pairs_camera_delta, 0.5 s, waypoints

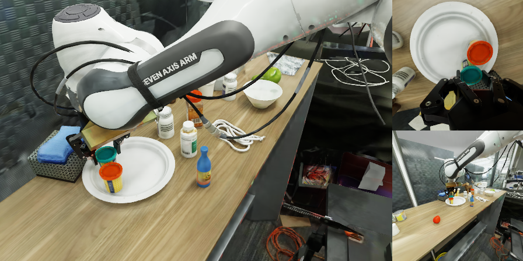R -209 56 686, -9 69 72, -77 41 -49, 50. Camera 531, 0 -78 -62

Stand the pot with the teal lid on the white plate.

position x=-9 y=+3 z=+4 rotation rx=+0.5 ry=+0.1 rz=+1.0 grip=-40
